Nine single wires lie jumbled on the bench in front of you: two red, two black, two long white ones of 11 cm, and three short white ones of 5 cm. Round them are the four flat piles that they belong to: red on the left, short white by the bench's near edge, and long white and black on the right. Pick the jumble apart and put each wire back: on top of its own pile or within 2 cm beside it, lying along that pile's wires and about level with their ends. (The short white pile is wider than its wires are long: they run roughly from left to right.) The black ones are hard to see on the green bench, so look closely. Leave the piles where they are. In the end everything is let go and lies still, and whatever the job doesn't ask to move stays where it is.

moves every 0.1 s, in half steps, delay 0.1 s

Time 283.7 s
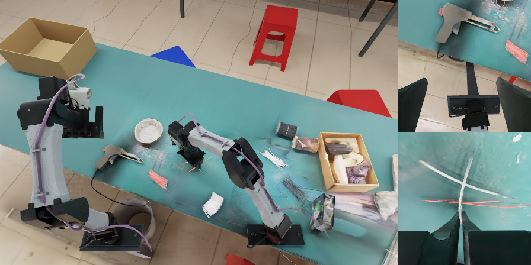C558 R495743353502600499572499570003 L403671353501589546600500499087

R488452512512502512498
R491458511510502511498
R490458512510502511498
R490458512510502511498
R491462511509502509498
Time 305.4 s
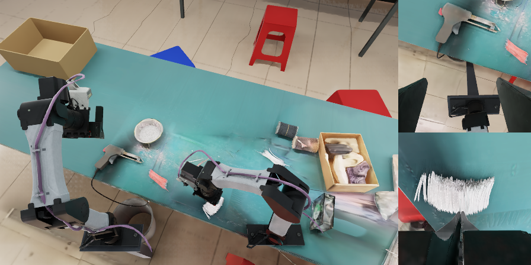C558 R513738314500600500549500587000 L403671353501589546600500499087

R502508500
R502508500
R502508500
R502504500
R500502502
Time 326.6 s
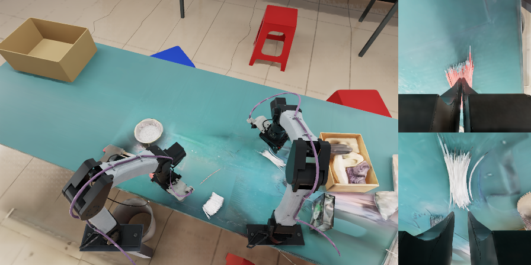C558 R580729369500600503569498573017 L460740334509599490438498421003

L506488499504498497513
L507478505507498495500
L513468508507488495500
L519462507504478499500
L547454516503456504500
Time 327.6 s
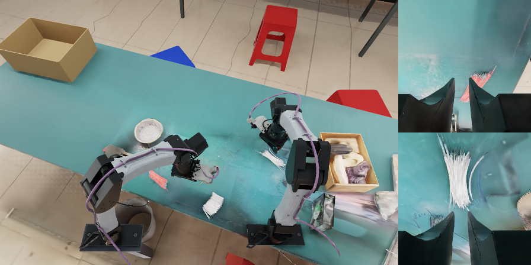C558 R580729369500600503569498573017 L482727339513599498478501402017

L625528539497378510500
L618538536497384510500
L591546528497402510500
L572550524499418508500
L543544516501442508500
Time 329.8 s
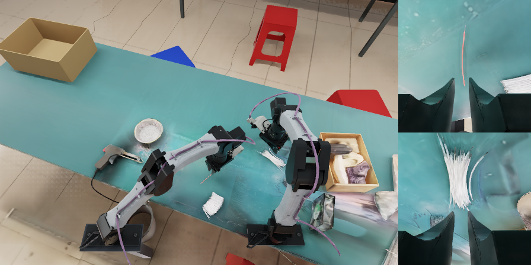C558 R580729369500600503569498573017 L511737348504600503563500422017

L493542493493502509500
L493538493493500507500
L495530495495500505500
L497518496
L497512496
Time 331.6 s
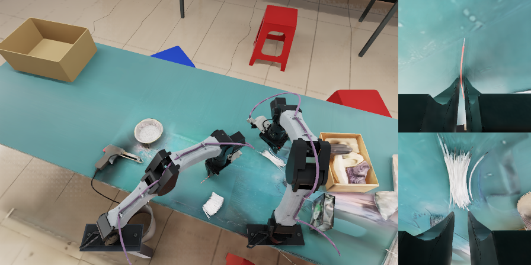C558 R580729369500600503569498573017 L509745347498600499563500422003

hold
L502494500500500500500
L504486501502502498500
L509468505505502493500
L511448509507500489500
L501438510508500487500
L492428513510500484500
L490428512510502484500
L500432512510502484500
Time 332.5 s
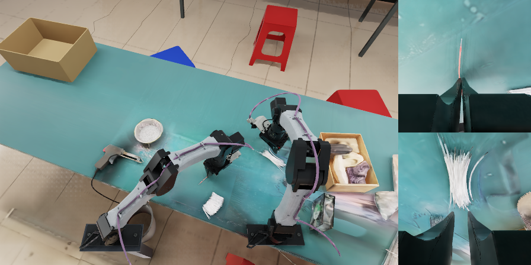C558 R580729369500600503569498573017 L508743346498600499562500422000

L502444514508502487500
L502456514507500491500
L502458514507500491500
L502458514507500491500
L502460512507500491500
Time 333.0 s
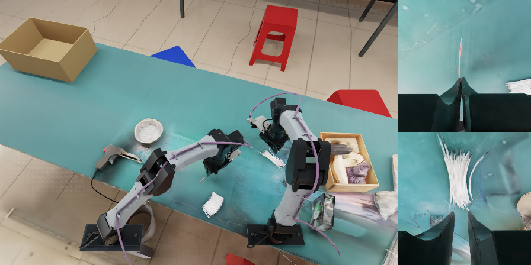C558 R580729369500600503569498573017 L508741346501600500562500422000

L501468510505500493500
L501484504
hold
L500508500
L500508498
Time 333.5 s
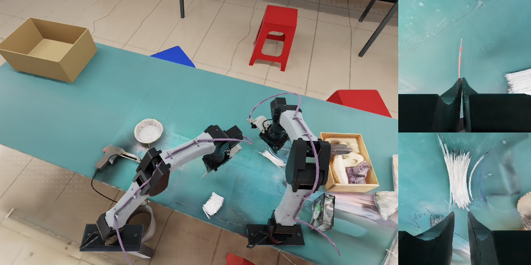C558 R580729369500600503569498573017 L508735348505600504562500422000

L500508498
L500508500
L500506500
L500506498
L500506500
L500506500
L500506500
L500506500
L500506500
L500506500
L500506500
L500506500
L500506500
L488498498498510502500
L475492495498520502500
L442484490498540502500
L413472488498556502500
L387450488501578496500
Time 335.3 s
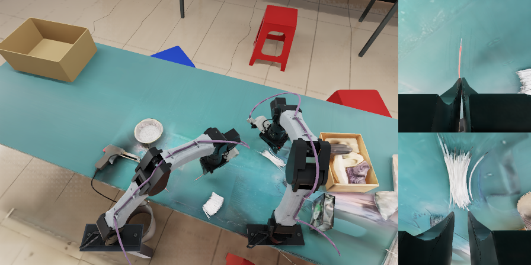C558 R580729369500600503569498573017 L502739346499600500553500415000

L380438491503592492500
L369448484503604494500
L367468484503610494500
L372490482502608498500
L379500485502604498500
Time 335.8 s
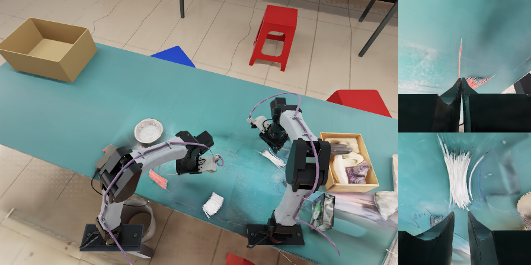C558 R580729369500600503569498573017 L474734342498600498501498400000

L404510489502592498500
L420514491504582497500
L445516496506566497500
L457516494504554497500
L473510498506540497500
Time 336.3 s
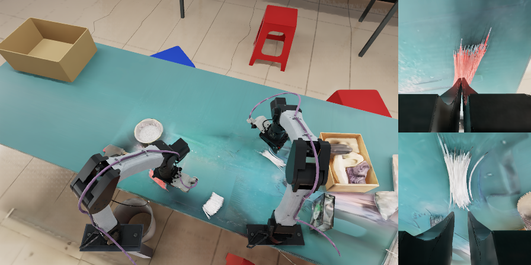C558 R580729369500600503569498573017 L457739340497600496456495410000

L482506499504530497500
L490500499506520497500
L492496499505512495500
L494492497505508495500
L494488497505504495500
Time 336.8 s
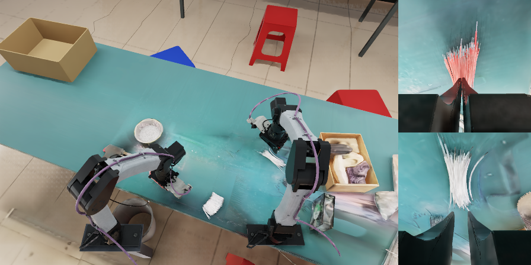C558 R580729369500600503569498573017 L453742340496600497440495420000

L495488497506502497500
L496490499
L495490497
L498490498
L498494498
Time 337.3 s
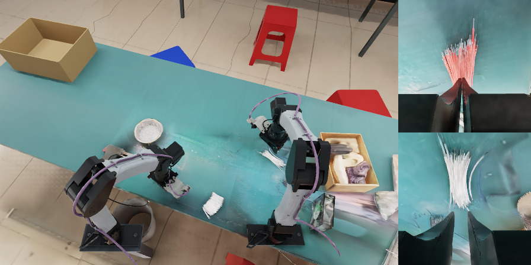C558 R580729369500600503569498573017 L453741340497600498439497421000

hold
hold
hold
hold
hold
L502500500500500498517
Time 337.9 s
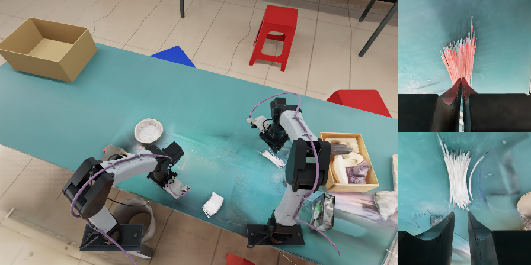C558 R580729369500600503569498573017 L453741340498600499439498421000

L502498500500500498517
L505488503503500495513
L507478505505500493500
L505468505505500493500
L502462502
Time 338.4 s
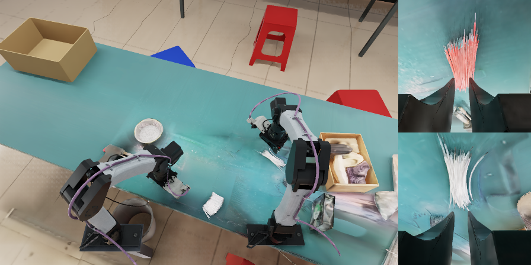C558 R580729369500600503569498573017 L453739340500600502439501421017

L502438502
L507412507
L517404518505500493500
L519412520507500493500
L512440512
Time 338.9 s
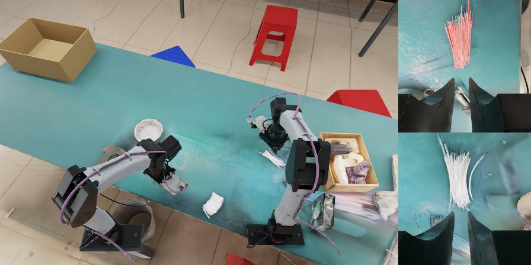C558 R580729369500600503569498573017 L452728339499600501439500421017

L510458511
L509474509
L509480509
L507484507
L507484507
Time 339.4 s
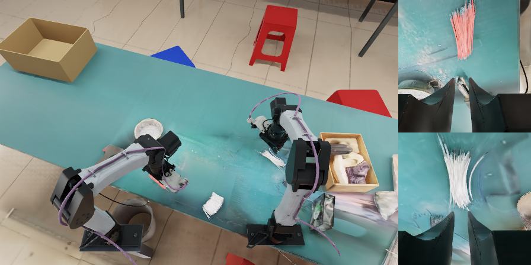C558 R580729369500600503569498573017 L453721340500600502439502421017

L507484507
L507488507
L505494503
L502498500
hold
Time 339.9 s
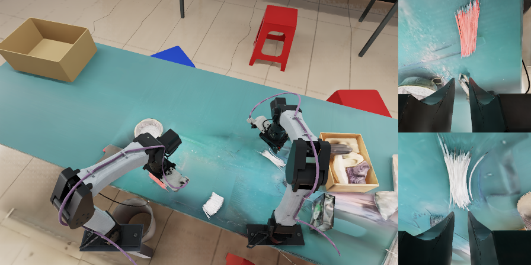C558 R580729369500600503569498573017 L454719341501600503439503421017

hold
hold
hold
hold
hold
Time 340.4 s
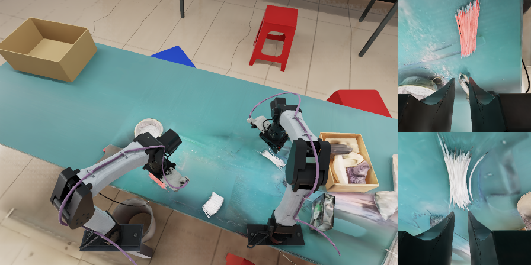C558 R580729369500600503569498573017 L454719341501600503439503421017

hold
hold
hold
hold
hold
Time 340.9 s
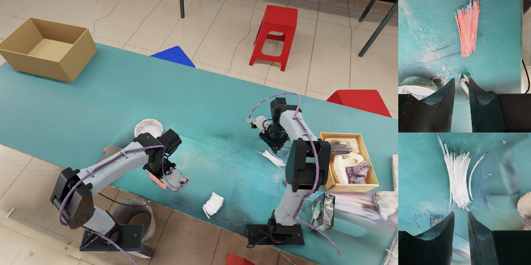C558 R580729369500600503569498573017 L454719341501600503439503421017

hold
hold
hold
hold
hold
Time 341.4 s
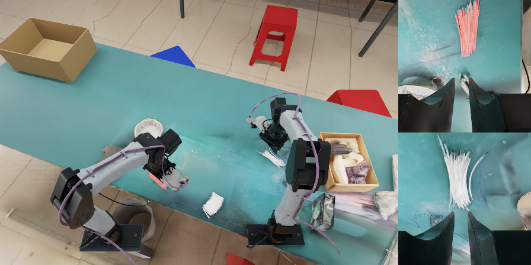C558 R580729369500600503569498573017 L454719341501600503439503421017

done
